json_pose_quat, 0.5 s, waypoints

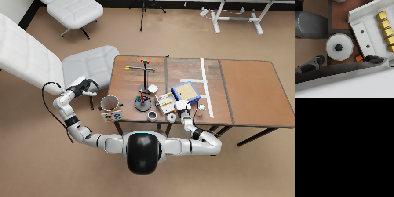R 283 -200 51, -1 27 -96, 100 3 0, 81, tips -20 86 175, -20 183 178, -20 111 95, -39 113 88, -57 125 83. L 319 288 264, 4 -77 -64, 100 2 4, 27, tips 5 115 170, 5 154 172, 13 112 98, 34 115 95, 53 125 92. Camera -173 -20 1067, 49 1 -87, 4 -100 0
{"right": {"position": [0.283, -0.200, 0.051], "rotation": [0.097, -0.692, -0.709, -0.096], "gripper": 0.081, "thumb": [-0.020, 0.086, 0.175], "index": [-0.020, 0.183, 0.178], "middle": [-0.020, 0.111, 0.095], "ring": [-0.039, 0.113, 0.088], "little": [-0.057, 0.125, 0.083]}, "left": {"position": [0.319, 0.288, 0.264], "rotation": [0.318, 0.639, 0.640, -0.285], "gripper": 0.027, "thumb": [0.005, 0.115, 0.170], "index": [0.005, 0.154, 0.172], "middle": [0.013, 0.112, 0.098], "ring": [0.034, 0.115, 0.095], "little": [0.053, 0.125, 0.092]}}

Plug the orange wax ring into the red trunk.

{"right": {"position": [0.283, -0.209, 0.040], "rotation": [0.096, -0.692, -0.709, -0.094], "gripper": 0.089, "thumb": [-0.020, 0.087, 0.175], "index": [-0.020, 0.182, 0.178]}, "left": {"rotation": [0.318, 0.639, 0.640, -0.284], "gripper": 0.030, "thumb": [0.005, 0.116, 0.169]}}
